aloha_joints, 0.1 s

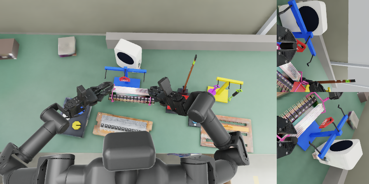R joints -19 -45 12 -134 -76 73 -18, 454 -110 220, 56 50 -66, 65 -76 -2, 16. L joints -4 58 -26 -118 48 7 -14, 474 111 223, 62 -76 -20, -77 -64 3, 16. Camera 0 -30 1278, 38 -1 -92, 1 -100 1
[-0.076, 1.018, -0.462, -2.055, 0.846, 0.122, -0.240, 0.15, -0.323, -0.786, 0.207, -2.331, -1.320, 1.266, -0.318, 0.15]

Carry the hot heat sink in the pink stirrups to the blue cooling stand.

[-0.108, 1.029, -0.435, -1.982, 0.869, 0.114, -0.304, 0.00, -0.464, -0.715, 0.317, -2.236, -1.362, 1.291, -0.401, 0.00]
